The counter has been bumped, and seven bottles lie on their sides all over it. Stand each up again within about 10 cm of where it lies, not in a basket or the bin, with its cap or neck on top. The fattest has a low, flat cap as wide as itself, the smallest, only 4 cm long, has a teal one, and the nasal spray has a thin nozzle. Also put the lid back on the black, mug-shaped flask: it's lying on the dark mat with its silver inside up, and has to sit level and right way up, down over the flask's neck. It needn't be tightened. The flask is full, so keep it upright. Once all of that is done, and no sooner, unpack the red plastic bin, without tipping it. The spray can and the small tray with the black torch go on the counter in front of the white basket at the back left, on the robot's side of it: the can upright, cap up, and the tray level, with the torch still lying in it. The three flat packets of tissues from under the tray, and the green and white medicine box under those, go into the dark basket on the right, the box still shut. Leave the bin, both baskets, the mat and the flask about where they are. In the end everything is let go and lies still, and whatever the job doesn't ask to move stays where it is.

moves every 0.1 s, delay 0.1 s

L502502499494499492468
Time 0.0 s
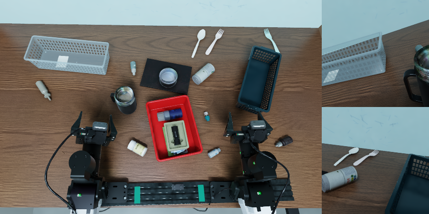C570 R574675314501504600599490500093 L449676312497510599594534499092

L504503497487498483468
L507503495481497474485
L508493495481494469500
L513495493476492464500
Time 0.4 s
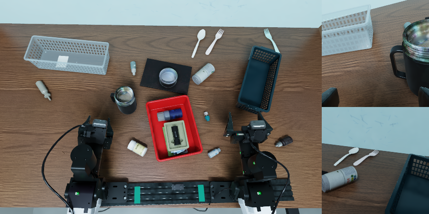C570 R574675314501504600599490500093 L451683310499535594599516495061

L518499491470490461500
L522499490469487460500
L525498491469485461500
L528498491468483463500
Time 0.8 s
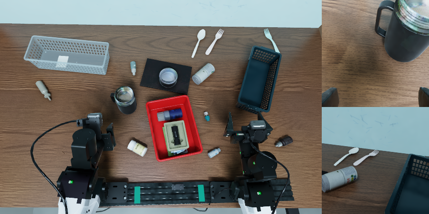C570 R574675314501504600599490500093 L455689304506570572598483509061

L529498491467482465500
L530499491466480466500
L531499491465478467500
L531499492465477468500
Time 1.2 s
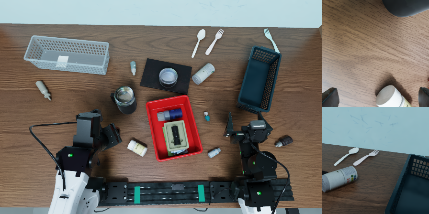C570 R574675314501504600599490500093 L461693299517589542587466536061

L531499493464476470500
L530498495465475473500
L529497497466475475500
L525496499471477479500
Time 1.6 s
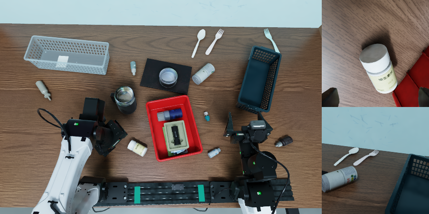C570 R574675314501504600599490500093 L468697294535594507567470568061

L522495502475480483500
L517497504482485488500
L513500506487488491500
L508504504494493495500
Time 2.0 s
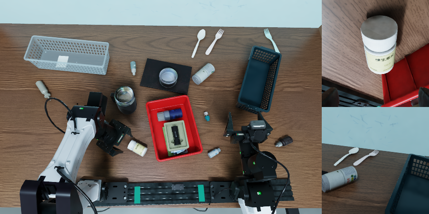C570 R574675314501504600599490500093 L474700291547587488550484585061

L506508503499498498500
L504506502
L503504498
L503502499
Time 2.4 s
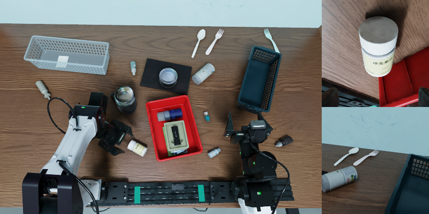C570 R574675314501504600599490500093 L474702292549586488548486587061

L503502500
L503502500
L503501500
L503501499
L503500499
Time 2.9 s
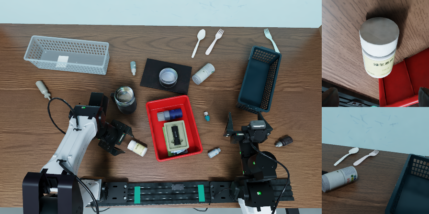C570 R574675314501504600599490500093 L474702292549586487547486587061

L502500500
hold
hold
hold
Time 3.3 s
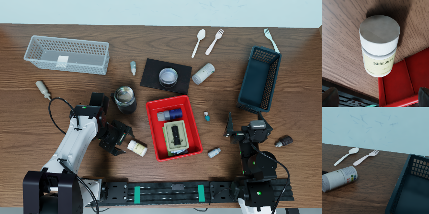C570 R574675314501504600599490500093 L475702292550586487547486587061

hold
L509519499499500500500
L517539498
L517542491495499500500
L513534488493498500500
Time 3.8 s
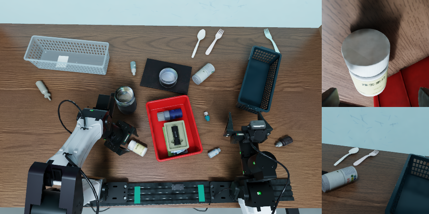C570 R574675314501504600599490500093 L479710293550586489549483586061

L508520494497498500500
L505512498499499500500
L502505499
L501502499
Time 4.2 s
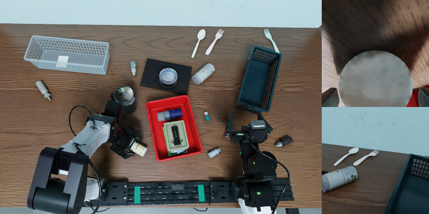C570 R574675314501504600599490500093 L482717291550585487548485586061

hold
hold
hold
hold
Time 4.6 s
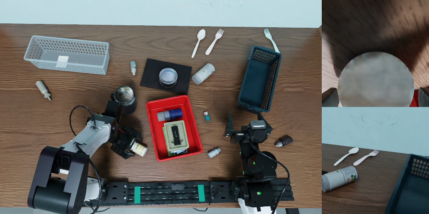C570 R574675314501504600599490500093 L482718291550585487548486587061

L500500499500500500469
L500500500500500500469
L500500500500500500486
L500500500500500500493
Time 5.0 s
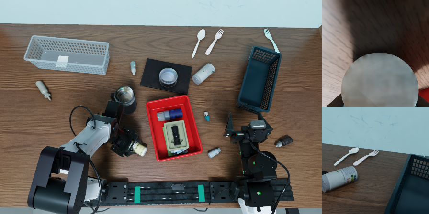C570 R574675314501504600599490500093 L482718291550585486548486587038

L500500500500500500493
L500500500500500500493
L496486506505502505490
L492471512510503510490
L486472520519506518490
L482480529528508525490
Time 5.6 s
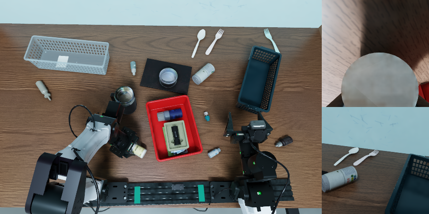C570 R574675314501504600599490500093 L481714290546588487551486585034

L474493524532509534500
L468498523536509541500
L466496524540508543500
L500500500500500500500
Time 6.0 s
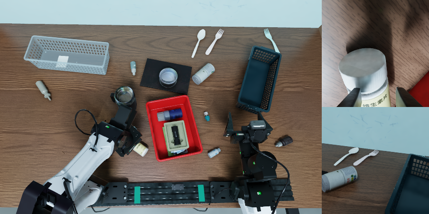C570 R574675314501504600599490500093 L479711295516597518571476566027

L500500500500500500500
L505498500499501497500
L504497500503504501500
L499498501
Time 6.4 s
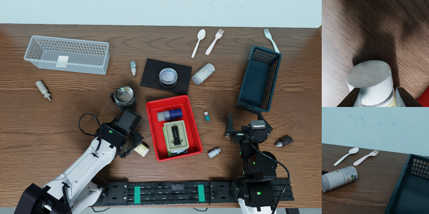C570 R574675314501504600599490500093 L479712295517597516571477567027

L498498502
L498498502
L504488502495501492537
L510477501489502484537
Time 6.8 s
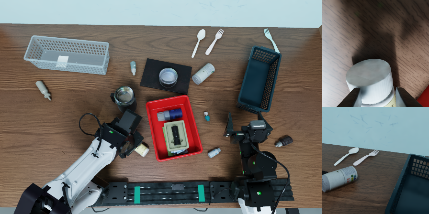C570 R574675314501504600599490500093 L479712295517597516571477566037

L513476503485501479517
L516479507485501477500
L513486504484501478500
L511488504485500479500
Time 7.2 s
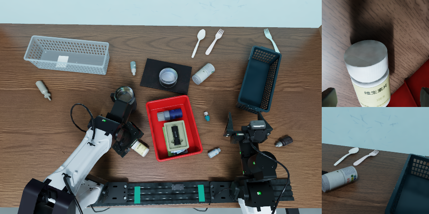C570 R574675314501504600599490500093 L480708294533595499565478573064

L509492506486499481500
L508496507487498483500
L508508500491498490500
L508517494494499496500
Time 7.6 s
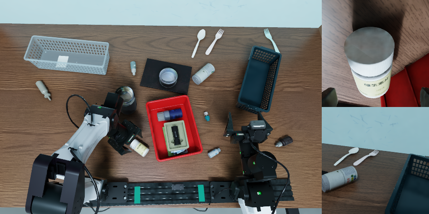C570 R574675314501504600599490500093 L481709293547587483560483578064

L507520493497499499500
L506521490495498501500
L503516495497499501500
L501512498499499502500
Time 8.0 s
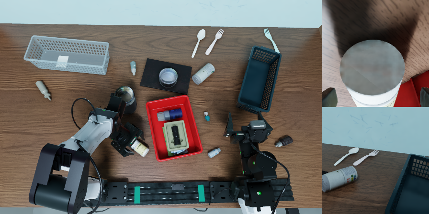C570 R574675314501504600599490500093 L483715292548586482559483579064

L499507499
L499504498
L498503499
L498503499
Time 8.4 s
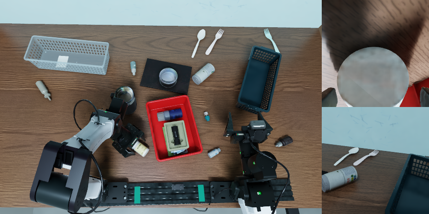C570 R574675314501504600599490500093 L483717292548586483559483579064

L498503499
L498503499
L498503499
L498502500
hold
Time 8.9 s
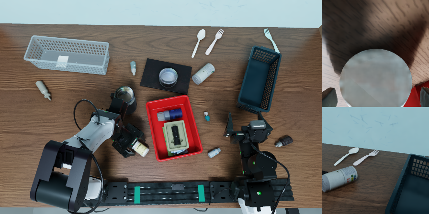C570 R574675314501504600599490500093 L483717292547586482559484579064

hold
hold
hold
L500500500500500500466
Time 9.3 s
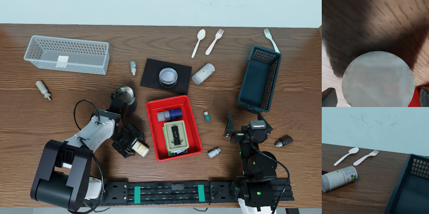C570 R574675314501504600599490500093 L483717292547586482559484579064

L500500500500500500466
L500500500499500500485
L500500500499500500493
L500500500500500500493
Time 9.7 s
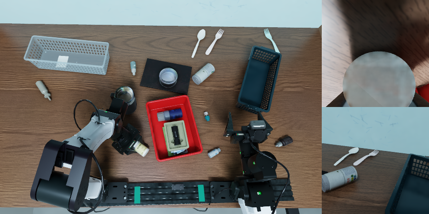C570 R574675314501504600599490500093 L483717292547586482559484579038

L500500501500500500493
L496487506505502505490
L491473512511504510490
L484480514520508519490
L479492517527512525490
L474498518533513533490
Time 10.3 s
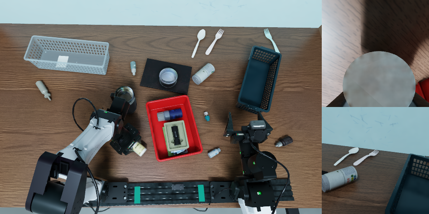C570 R574675314501504600599490500093 L480713292535593488566485574038

L470498520539513538490
L475489521544512538490
L480481522547511536490
L485478520547510532490
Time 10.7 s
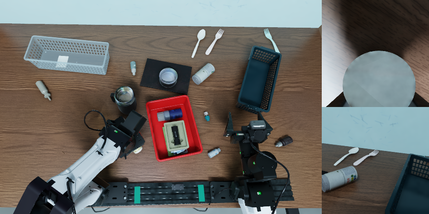C570 R574675314501504600599490500093 L477713295505598521585484551038

L487475519547510529490
L488477516545509526490
L490479514543509524490
L493481510539509521490
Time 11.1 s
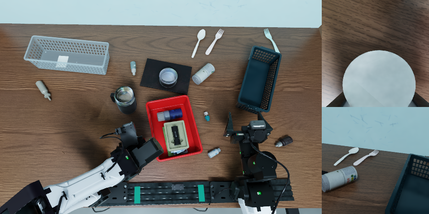C570 R574675314501504600599490500093 L478710297489578561596492527038

L495483506535508518490
L496488503527507512490
L497492502521505508490
L497500501514503504490
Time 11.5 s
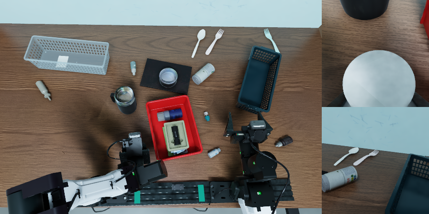C570 R574675314501504600599490500093 L479709297489556582599501513038

L497508500509502503490
L498509500504501501490
L500507500501500500490
L500502500
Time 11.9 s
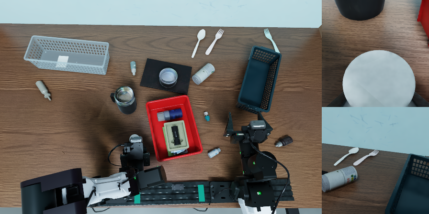C570 R574675314501504600599490500093 L480712297490550586599503510038

hold
L500502498
L500502498
L500502499
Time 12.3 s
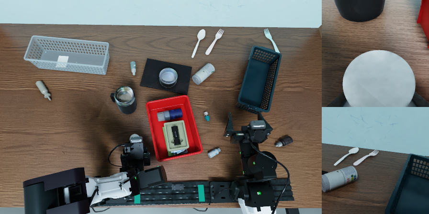C570 R574675314501504600599490500093 L480712297490549587599502510038

L500502499
L500502499
L500502499
L500502499
hold
L500501499499501500525
L500502499499501500525
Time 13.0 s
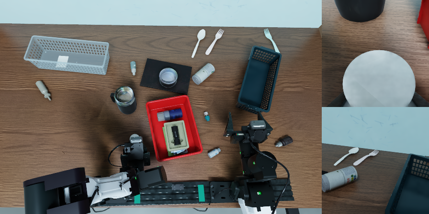C570 R574675314501504600599490500093 L480713297490549587599502510042

L500500499499500499516
L501496501
L501495502
L501495502
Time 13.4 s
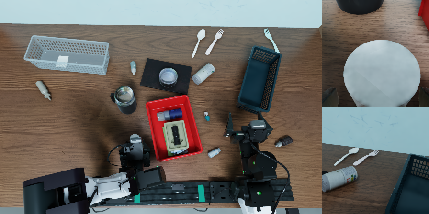C570 R574675314501504600599490500093 L479714297491551585600502509062

L506481493502498495500
L512466485503496489500
L519459485503495486500
L519460489502495487500
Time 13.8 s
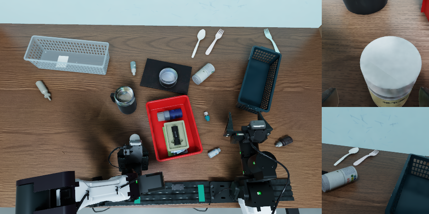C570 R574675314501504600599490500093 L479709292489553584599507508062

L510466504497494497500
L506468518492493504500
L501464533487494508500
L498461540484498512500
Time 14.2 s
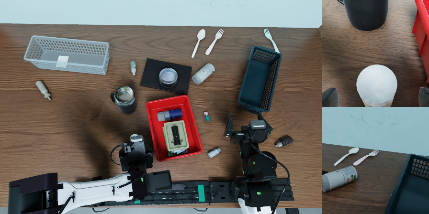C570 R574675314501504600599490500093 L481698294483556581598505517062

L498459554482502511500
L499460566481504510500
L502468577481507506500
L507477582482510502500
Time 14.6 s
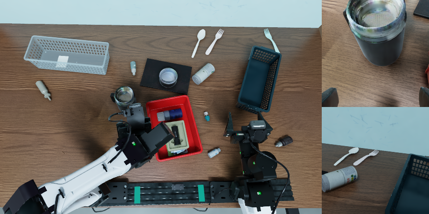C570 R574675314501504600599490500093 L477683314471566569596514526062

L507487584485513498500
L507493585488514495500
L504502585491514492500
L503509585493514491500
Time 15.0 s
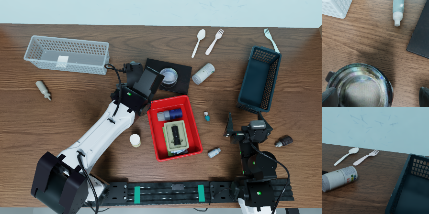C570 R574675314501504600599490500093 L476679342476576560597514521062

L501523579495512489500
L500533574497510488500
L498537560498507490500
L497536549498505491500
